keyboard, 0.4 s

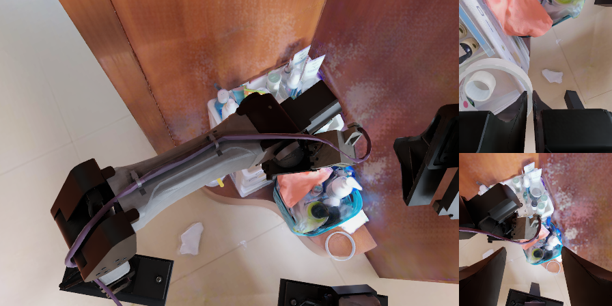R 204 326 118, -7 52 85, 100 0 8, 59. L 101 666 187, 37 93 0, 3 -1 -100, 6. Camera 1028, 0 95 31, 100 0 0

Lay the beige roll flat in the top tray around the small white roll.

R> s1 L> a27 f40 w40 k1 q3 j1 x6
